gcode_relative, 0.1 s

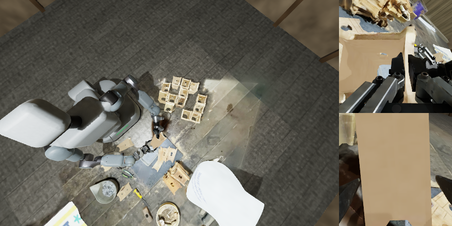R 381 159 179, 14 93 -35, 97 -5 26, 101. L 374 214 247, 74 -60 -31, -23 -65 72, 7. Camera 411 341 1449, -12 12 -98, 69 72 0

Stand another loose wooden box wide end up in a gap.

T1 G91 G1 X-4.1 Y-21.9 Z7.1 A-0.2 B0.0 C-0.1 S101.3
T2 G91 G1 X-0.1 Y0.9 Z0.9 A0.1 B0.0 C0.1 S0.0
